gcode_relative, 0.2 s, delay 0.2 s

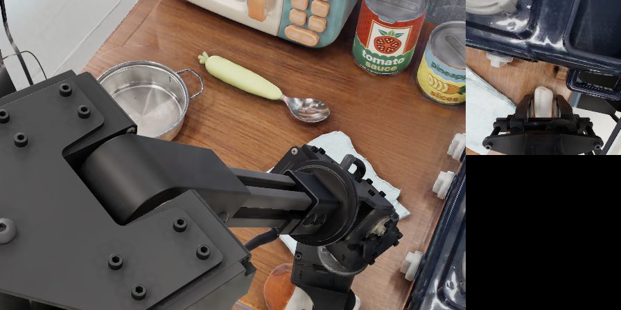R 230 -94 21, -1 0 -100, -96 -27 1, 36. Camera -6 -129 597, 47 26 -84, 48 -88 0

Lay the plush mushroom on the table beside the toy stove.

G91 G1 X-0.8 Y3.1 Z26.4 A0.0 B0.8 C-0.3 S56.0
